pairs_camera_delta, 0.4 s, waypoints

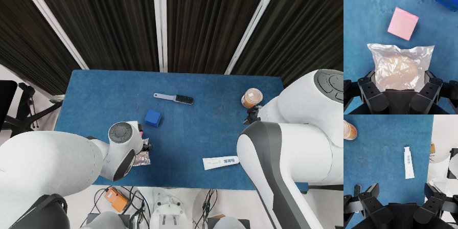R 243 71 579, -1 35 94, -1 94 -35, 85. L -156 170 848, -1 36 93, 99 -12 6, 80. Camera 883, 2 -36 -93

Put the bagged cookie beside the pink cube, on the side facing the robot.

L: position x=-1 y=+0 z=+11 rotation rx=-0.4 ry=+0.1 rz=+0.2 grip=+1
